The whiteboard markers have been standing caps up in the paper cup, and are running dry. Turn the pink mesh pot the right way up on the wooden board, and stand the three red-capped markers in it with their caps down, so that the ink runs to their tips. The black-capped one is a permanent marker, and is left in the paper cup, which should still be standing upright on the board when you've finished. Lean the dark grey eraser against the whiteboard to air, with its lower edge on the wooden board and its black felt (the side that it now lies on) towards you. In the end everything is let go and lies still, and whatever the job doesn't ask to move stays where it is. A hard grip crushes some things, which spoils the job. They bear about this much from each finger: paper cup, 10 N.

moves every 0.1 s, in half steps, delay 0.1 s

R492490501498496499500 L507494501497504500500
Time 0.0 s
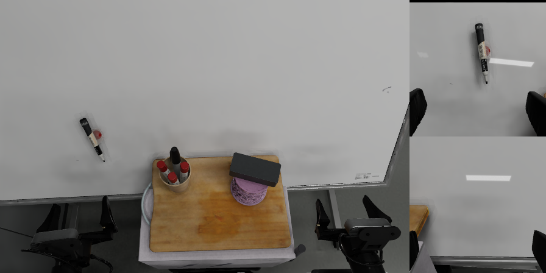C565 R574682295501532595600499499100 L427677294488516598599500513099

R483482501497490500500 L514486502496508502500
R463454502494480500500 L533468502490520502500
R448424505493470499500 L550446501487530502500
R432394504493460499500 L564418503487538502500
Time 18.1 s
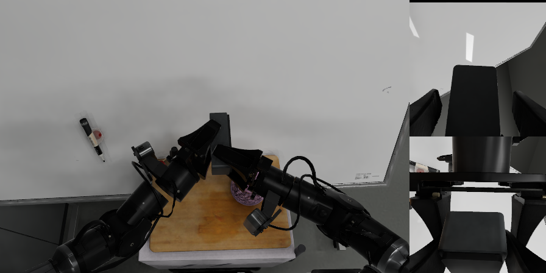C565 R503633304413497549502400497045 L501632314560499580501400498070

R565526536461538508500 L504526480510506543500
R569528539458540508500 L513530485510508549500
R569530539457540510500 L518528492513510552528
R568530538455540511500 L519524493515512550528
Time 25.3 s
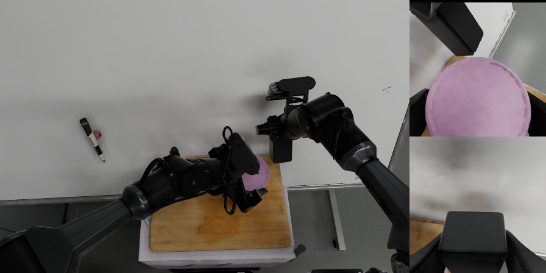C565 R540671333497594535599499512045 L523672307565569534549497413085

R454546513496514499500 L453454499503470479490
R461542514498512499490 L449448503505466473490
R477534520501506498490 L448444508505462467490
R490526520504502498504 L448442510505462464490
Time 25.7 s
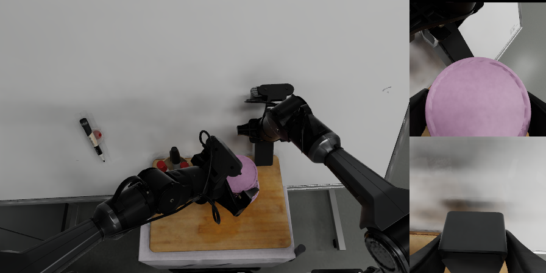C565 R532681335501595531600498503045 L515666305565562544561491422085

R498512514 L451444513505464461490
R502502510504500498490 L451444516504464459490
R505494504 L453446517506466457490
R504494501501500498504 L454446519504468456490
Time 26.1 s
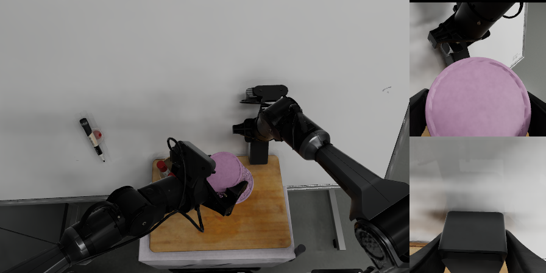C565 R531684338501595531600498502046 L508658305566550556572477435085

R504494501 L457446521504470456490
R506494502501500498490 L460446521504472453490
R506494502 L462448522503474452490
R504494501501500498504 L463448524501476450490
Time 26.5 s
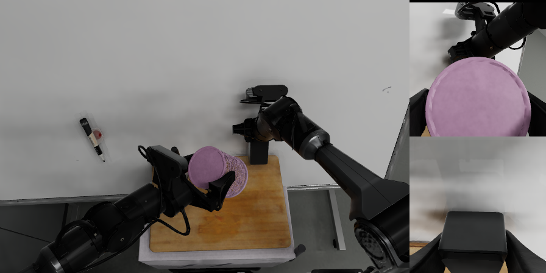C565 R531684338501595531600498502045 L501651305566536566575459448085

R504484498503500500528 L465448525501480450490
R504474495503500500527 L469448523502484449490
R506450484504500501518 L473448522502488449490
R507430471505502504500 L479450518501490448490
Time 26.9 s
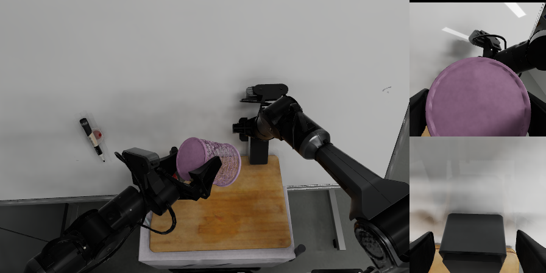C565 R531683338501595532600498502071 L494646309563522574568438460085

R509420457509504514529 L481450518500492449490
R507424450514508523528 L484450518498496448490
R505440446516510533516 L486452519497498446490
R502456449521512540500 L490456518495502448490
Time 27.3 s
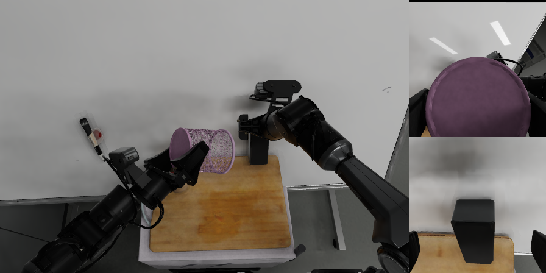C565 R532671333495592539600506500099 L490640312561509579552420469085

R500462455523514544500 L496460520492506448490
R496464459524514545500 L499468523491510450490
R492462464526514547500 L503474524487514451490
R489462467527512548500 L504478522486516453490
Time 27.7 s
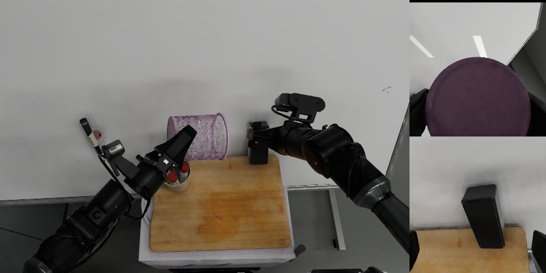C565 R534665326479584551596527494099 L487635316561497579528407475085

R488460471527512548500 L507482519486518458490
R487460473527512548500 L507482517488518465490
R484460473527512548500 L509484511493514475490
R483458474527510551500 L509484505497510482490
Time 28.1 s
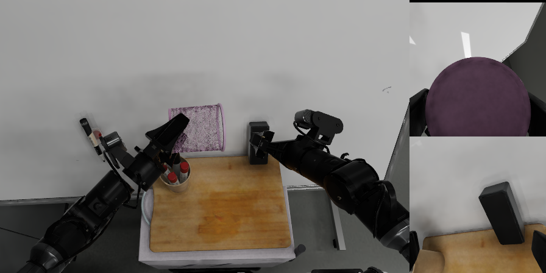C565 R533660320466569564587549494099 L487634319564493577508402484085

R477458475527508551500 L507486504502506489490
R473456476526506552500 L506486502504506493490
R472454478526506552500 L506488502504504493490
R473452479526506552500 L506488502504504493490
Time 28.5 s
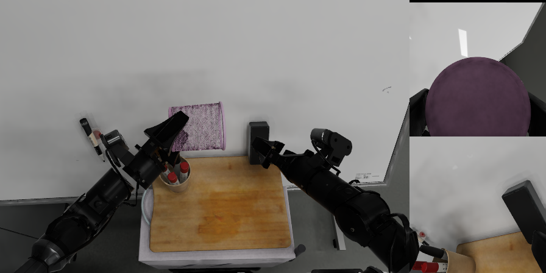C565 R530655315454550573572569498099 L488633319565491575504401485085

R470452479522504554500 L504490501504504495490
R469450481521504555500 L500492503
R463450481518502556500 L499496502
R461448481518500556500
